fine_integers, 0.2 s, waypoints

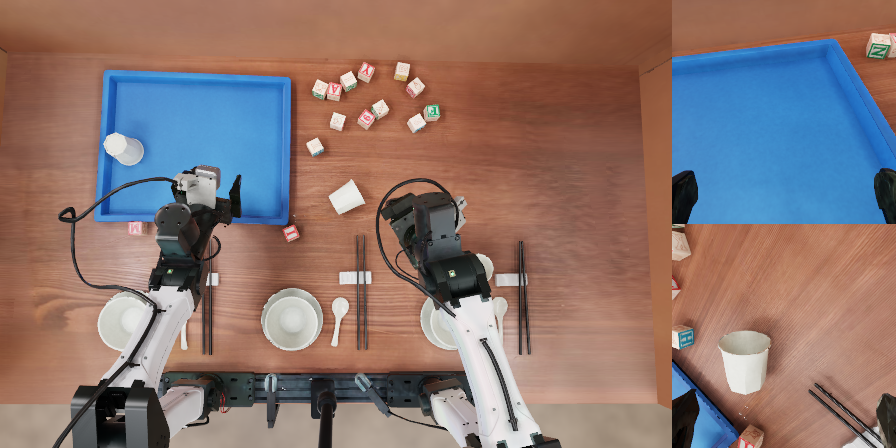R 368 -158 156, 41 14 -90, -74 -53 -41, 91. L 456 221 130, 87 -14 -48, -17 -98 -3, 84. Camera 296 -4 940, 8 -3 -100, 2 -100 3
36820,-15802,15575,-24653,13015,-4322,9100,45554,22057,13013,26352,-2543,15756,8353

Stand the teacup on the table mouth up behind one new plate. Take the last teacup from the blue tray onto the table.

38344,-14536,15416,-24444,13185,-2947,9100,45529,26075,12745,26637,-1584,15957,8374
